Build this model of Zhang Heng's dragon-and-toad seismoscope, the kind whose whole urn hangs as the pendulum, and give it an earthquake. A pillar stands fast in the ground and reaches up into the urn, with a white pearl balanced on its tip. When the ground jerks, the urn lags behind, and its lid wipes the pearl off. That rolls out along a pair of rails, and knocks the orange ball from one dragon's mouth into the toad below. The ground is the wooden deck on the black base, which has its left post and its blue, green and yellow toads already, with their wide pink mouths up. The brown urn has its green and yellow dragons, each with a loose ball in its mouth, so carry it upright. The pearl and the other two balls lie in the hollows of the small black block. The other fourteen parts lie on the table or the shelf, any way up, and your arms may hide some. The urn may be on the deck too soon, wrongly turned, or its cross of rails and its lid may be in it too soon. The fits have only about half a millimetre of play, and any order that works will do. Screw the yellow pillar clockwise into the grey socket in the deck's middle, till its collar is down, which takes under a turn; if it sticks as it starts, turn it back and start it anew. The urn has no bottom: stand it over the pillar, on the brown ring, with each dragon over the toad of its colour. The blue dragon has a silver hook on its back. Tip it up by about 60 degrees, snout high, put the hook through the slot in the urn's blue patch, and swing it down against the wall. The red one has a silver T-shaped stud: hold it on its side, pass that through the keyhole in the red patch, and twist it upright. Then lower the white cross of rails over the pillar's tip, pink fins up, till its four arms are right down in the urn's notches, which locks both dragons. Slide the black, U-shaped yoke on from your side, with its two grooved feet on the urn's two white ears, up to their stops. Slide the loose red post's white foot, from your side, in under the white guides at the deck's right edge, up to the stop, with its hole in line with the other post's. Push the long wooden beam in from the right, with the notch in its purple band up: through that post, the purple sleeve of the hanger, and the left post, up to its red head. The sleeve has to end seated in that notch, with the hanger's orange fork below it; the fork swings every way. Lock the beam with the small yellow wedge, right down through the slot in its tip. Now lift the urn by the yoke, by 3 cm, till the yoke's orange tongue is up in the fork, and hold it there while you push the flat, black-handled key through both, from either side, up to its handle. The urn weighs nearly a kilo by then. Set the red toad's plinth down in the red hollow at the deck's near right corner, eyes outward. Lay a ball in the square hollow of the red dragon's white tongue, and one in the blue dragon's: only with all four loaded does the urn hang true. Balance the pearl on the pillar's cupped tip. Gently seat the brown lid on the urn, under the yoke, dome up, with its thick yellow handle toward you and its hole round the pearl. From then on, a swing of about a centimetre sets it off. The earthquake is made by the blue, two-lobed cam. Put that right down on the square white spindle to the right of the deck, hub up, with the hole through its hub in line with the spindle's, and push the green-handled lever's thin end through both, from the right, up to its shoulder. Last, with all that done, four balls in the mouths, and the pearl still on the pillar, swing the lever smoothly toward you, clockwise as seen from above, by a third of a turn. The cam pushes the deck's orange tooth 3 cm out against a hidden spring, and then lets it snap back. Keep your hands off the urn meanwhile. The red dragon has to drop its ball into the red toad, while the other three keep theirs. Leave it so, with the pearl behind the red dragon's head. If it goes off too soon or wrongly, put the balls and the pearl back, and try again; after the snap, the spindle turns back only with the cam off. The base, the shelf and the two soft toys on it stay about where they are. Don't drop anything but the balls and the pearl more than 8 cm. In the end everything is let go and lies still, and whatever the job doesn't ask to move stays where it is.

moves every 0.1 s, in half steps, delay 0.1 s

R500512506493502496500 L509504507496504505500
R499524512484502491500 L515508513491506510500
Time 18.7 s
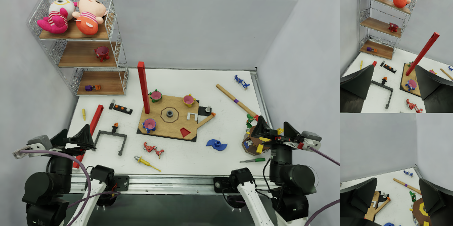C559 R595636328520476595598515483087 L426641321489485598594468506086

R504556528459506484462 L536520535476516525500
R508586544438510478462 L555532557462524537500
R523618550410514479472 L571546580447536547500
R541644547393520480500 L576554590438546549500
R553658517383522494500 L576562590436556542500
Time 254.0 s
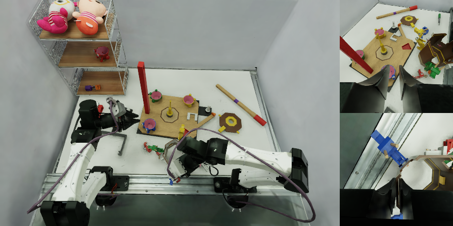C559 R519708306450585484446484583004 L473676350592515537536506407020

R509476496479490502496
R510472494476490504496
R508468494474490503496
R508468492474490505496
R509468490472490504496
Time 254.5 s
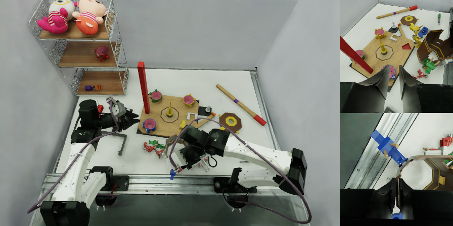C559 R520703310448582477447490584004 L473676350592515537536506407020

R513466489472492504496
R515464490472496503496
R520456489476502504496
R522452488479508502496
R524450488481516503496
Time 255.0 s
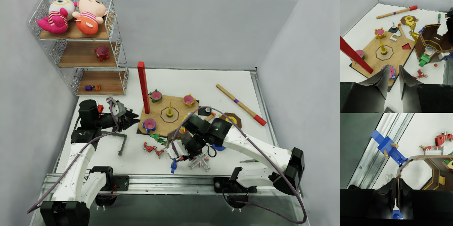C559 R521697315446580474451495587004 L473676350592515537536506407020

R527448491482526503496
R532452499484540506496
R536456504486550506496
R541462516488558505496
R541472524489564503496
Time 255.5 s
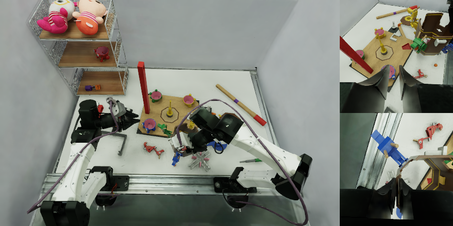C559 R526689318439578485472497596004 L473676350592515537536506407020

R541482532489568501496
R539486538491570502496
R537490546493572502496
R535494553495574503496
R533500559495578503496
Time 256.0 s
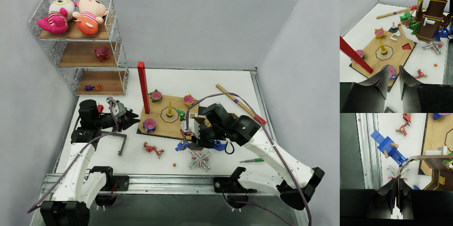C559 R533684326438578510514499599004 L473676350592515537536506407020

R534504564497582503496
R535508568497584503496
R538508571499586504496
R541508574501586504496
R543508576501584502496
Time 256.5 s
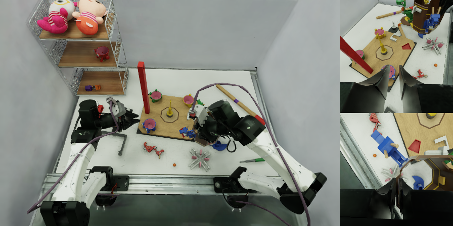C559 R539684337448578536558501582004 L473676350592515537536506407020

R546510580501584502496
R550512581502584501496
R552514581500586500496 L502502501498500501500
R552512579502588499496 L502502499496498501500
R555510578504588499496 L512510501479496502500
